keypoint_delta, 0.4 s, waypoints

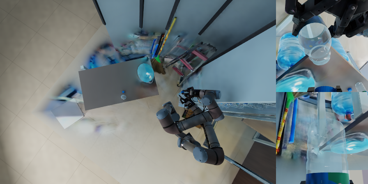R 502 1260 104, -52 36 77, -83 0 -56, 53. L 476 1149 117, -63 76 15, -45 -20 -87, 29. Camera 1488, 0 99 10, 100 0 0

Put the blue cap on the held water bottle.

R500500500467500478533500522 L535513471507499546478480497
